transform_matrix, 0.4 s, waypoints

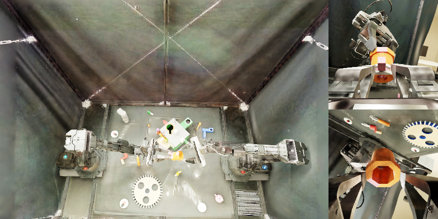R 1 -94 254, -9 85 -51, -87 -32 -38, 50. L 6 -28 240, -12 -97 20, -97 16 21, 24. Camera -223 0 1250, 44 0 -90, 2 -100 1
right matrix: 0.490 -0.867 -0.090 0.001 -0.411 -0.321 0.853 -0.094 -0.769 -0.381 -0.513 0.254; gripper: 0.050
left matrix: 0.232 -0.966 -0.119 0.006 0.166 0.159 -0.973 -0.028 0.959 0.206 0.197 0.240; gripper: 0.024

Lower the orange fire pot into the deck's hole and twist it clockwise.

right matrix: 0.492 -0.866 -0.092 0.001 -0.410 -0.324 0.852 -0.094 -0.768 -0.382 -0.515 0.254; gripper: 0.007
left matrix: 0.232 -0.966 -0.115 0.013 0.173 0.157 -0.972 0.017 0.957 0.206 0.203 0.232
